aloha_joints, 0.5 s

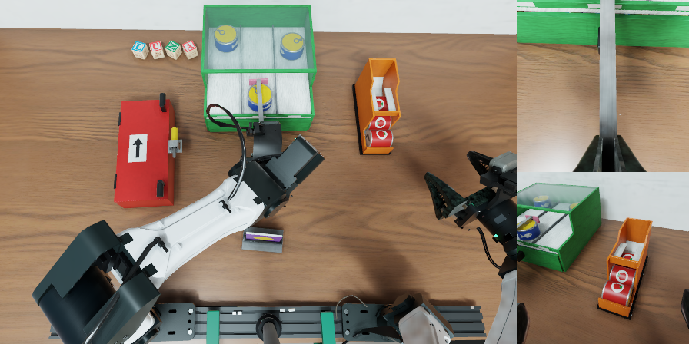R joints -48 60 36 -23 -69 -44, 269 -317 236, 87 42 -28, 44 -90 1, 94. L joints -50 99 64 -29 -29 -45, 325 11 115, 60 3 -80, 6 -100 1, 9. Camera 72 39 785, 32 -2 -95, 0 -100 3
[-0.867, 1.732, 1.121, -0.505, -0.500, -0.781, 0.10, -0.843, 1.044, 0.624, -0.399, -1.205, -0.776, 1.00]

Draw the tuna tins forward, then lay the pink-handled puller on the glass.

[-0.809, 1.820, 1.285, -0.553, -0.488, -0.705, 0.00, -0.843, 1.044, 0.624, -0.399, -1.205, -0.776, 1.00]
